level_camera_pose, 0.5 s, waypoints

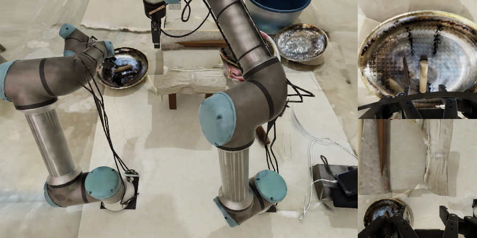R -89 565 688, -4 100 0, 2 0 -100, 69. L -374 893 894, 49 85 18, -36 1 93, 61. Camera 986, -1 87 50, 100 1 0
R478641422496600500502500400069 L406723473549585518464501593061

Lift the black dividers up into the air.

R478641422496600500502500400070 L406722474549585518464501593061
